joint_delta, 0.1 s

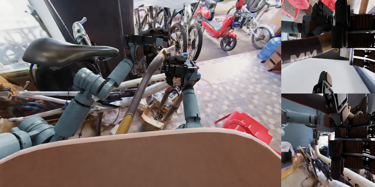R joints 107 -98 26 94 -74 -78 -28, 430 -133 1318, 26 96 -1, -89 25 39, 0, tips -69 -89 87, -67 -94 100, -41 -93 87, -14 -81 61, 5 -92 53. L joints -123 -107 -54 81 15 -28 65, 467 -126 1402, -46 -86 21, 80 -50 -34, 81, tips -76 66 113, -91 158 115, -67 171 112, -12 81 58, 8 92 52. Torso joints 371. Base. Head -5 55. Camera 58 -7 1669, 56 -5 -83, -9 -100 0

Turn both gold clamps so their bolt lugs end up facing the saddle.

R499500500496498501512500i500499500m500500500r500500500l500500500 L500500500500500500500503t500501500r500500501l500500500 B500500500
